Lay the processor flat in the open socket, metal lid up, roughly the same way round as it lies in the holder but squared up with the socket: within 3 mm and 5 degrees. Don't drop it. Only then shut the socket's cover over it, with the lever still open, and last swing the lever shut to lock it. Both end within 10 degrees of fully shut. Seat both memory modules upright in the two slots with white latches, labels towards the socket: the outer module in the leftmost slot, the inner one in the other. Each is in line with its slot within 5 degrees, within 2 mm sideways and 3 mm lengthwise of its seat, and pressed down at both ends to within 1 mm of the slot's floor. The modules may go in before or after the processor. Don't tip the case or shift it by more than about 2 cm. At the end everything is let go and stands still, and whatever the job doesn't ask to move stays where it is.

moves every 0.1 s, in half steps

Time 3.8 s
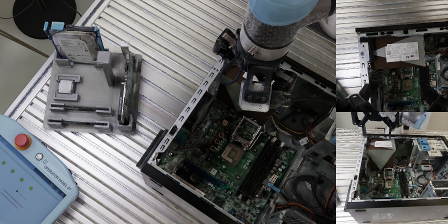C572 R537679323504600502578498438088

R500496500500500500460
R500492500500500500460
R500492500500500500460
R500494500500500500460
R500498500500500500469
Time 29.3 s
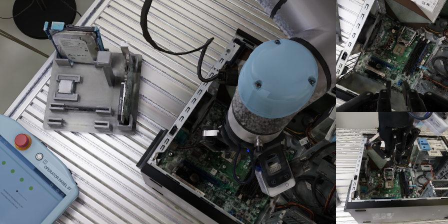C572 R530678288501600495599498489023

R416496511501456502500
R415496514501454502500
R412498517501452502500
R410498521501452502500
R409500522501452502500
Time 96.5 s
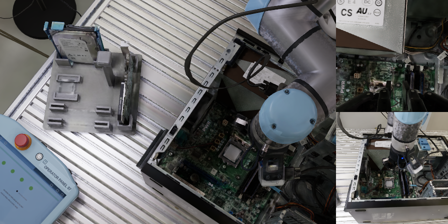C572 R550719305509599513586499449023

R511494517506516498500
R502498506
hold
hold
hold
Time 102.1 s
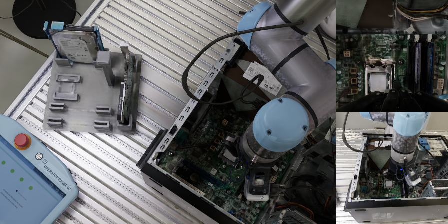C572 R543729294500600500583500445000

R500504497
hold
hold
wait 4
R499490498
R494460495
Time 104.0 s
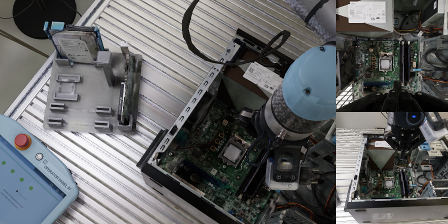C572 R543684294500600500583500445000

hold
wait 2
R498492501500498500540
R498484501500498500540
R501486502500500500540
R500492500500500500540
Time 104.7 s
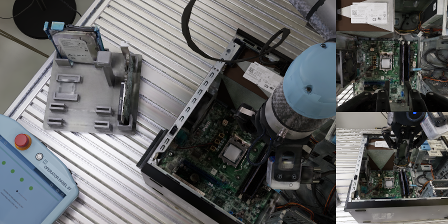C572 R543682294500600500584500445034

R500498500500500500540
R500498500500500500540
R501500502500500500534
R501500502500500500521
R501500502500500500508
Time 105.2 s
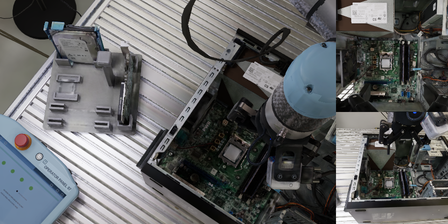C572 R543682294500600500584500445088

hold
hold
hold
hold
hold
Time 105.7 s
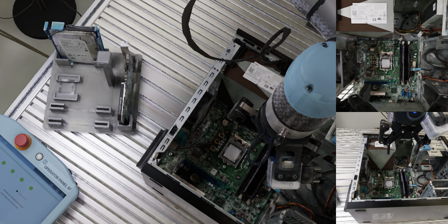C572 R543682294500600500584500445088

hold
hold
hold
hold
hold
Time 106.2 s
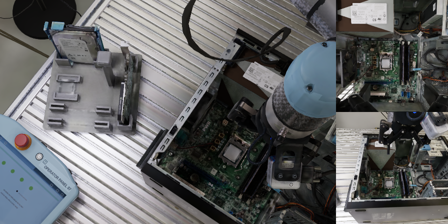C572 R543682294500600500584500445088

hold
hold
hold
hold
hold
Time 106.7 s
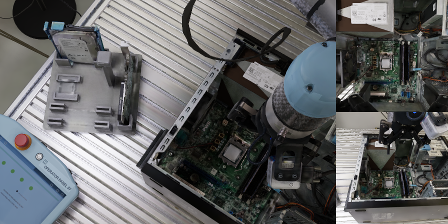C572 R543682294500600500584500445088

done
